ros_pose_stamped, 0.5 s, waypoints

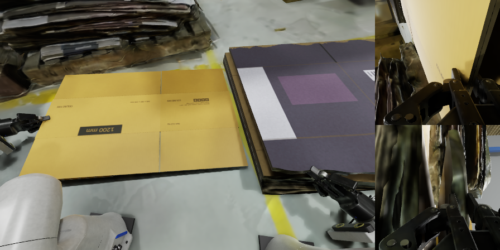R 261 -375 124, 65 76 3, 2 -5 100, 18. L 408 727 77, 59 -73 -35, -7 39 -92, 19. Camera 72 -10 684, 51 10 -86, 11 -99 -5
right_pose: {position: {x: 0.2608, y: -0.3748, z: 0.1243}, orientation: {x: 0.257, y: 0.647, z: 0.679, w: 0.232}}
right_gripper: {position: 0.0181}
left_pose: {position: {x: 0.4077, y: 0.7268, z: 0.0769}, orientation: {x: -0.199, y: 0.798, z: -0.516, w: 0.238}}
left_gripper: {position: 0.0195}

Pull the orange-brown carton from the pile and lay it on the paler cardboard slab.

right_pose: {position: {x: 0.2587, y: -0.3757, z: 0.1067}, orientation: {x: 0.283, y: 0.766, z: 0.541, w: 0.198}}
right_gripper: {position: 0.0002}
left_pose: {position: {x: 0.4032, y: 0.7842, z: 0.0372}, orientation: {x: -0.189, y: 0.812, z: -0.502, w: 0.228}}
left_gripper: {position: 0.0000}
